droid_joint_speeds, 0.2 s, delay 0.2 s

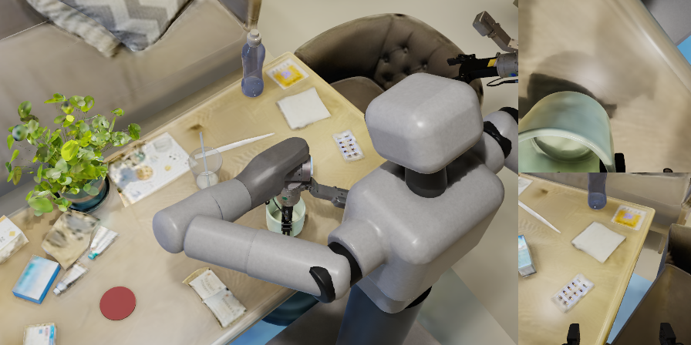R joints -51 30 76 -127 32 45 67, 260 -433 317, 76 31 -57, 39 -92 1, 70. L joints -84 32 108 -117 -2 46 -68, 278 77 88, 0 1 -100, -76 65 0, 5. Camera -311 648 1521, 44 -36 -83, -64 -77 0

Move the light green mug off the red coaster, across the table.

[0.00, 0.00, 0.00, 0.00, 0.00, 0.00, 0.00, 0.00, 0.02, 0.00, 0.01, 0.01, 0.03, -0.01, 0.01, 1.00]
